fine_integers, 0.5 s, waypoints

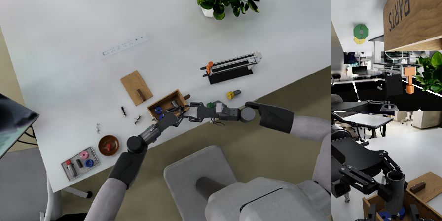R 428 -6 172, 49 85 -18, 87 -50 1, 45. L 442 23 192, 26 -95 -16, 96 27 0, 25. Camera 283 172 1120, 20 -9 -98, -41 -91 0
42786,-596,17182,-17431,-10136,-14645,4463,44191,2320,19245,11107,14573,-9390,2500

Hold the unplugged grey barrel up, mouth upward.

44046,1433,16771,-17436,-10125,-14662,4570,44196,2337,19223,11110,14561,-9382,1216
